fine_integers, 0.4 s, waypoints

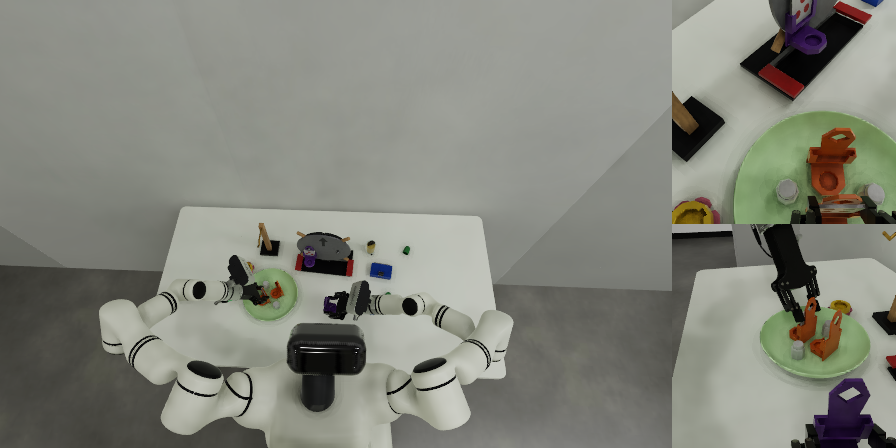R 298 -19 96, 20 74 -64, 97 -26 1, 45. L 354 214 69, 26 -43 -86, -86 -51 0, 37. Camera -86 -41 1330, 49 0 -87, -2 -100 -1
29827,-1878,9608,-19513,-15009,-9142,4546,35446,21394,6944,24422,-13823,6612,3690

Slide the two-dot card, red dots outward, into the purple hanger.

29817,-1878,9601,-19511,-15007,-9138,0,35390,21580,13823,24383,-13902,6633,0
